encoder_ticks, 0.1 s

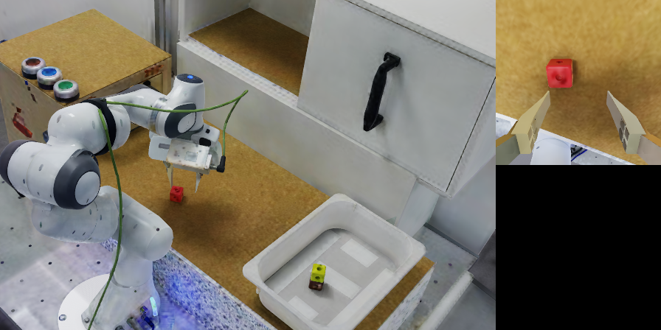R joints 4 -48 12 -163 7 110 24, 255 68 69, -9 -6 -99, 52 -85 0, 69. Camera -634 -852 1275, 59 47 -66, 67 -74 7
2096,1504,2183,192,2123,3297,2323,69

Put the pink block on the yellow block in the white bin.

2108,1517,2199,188,2138,3315,2339,70
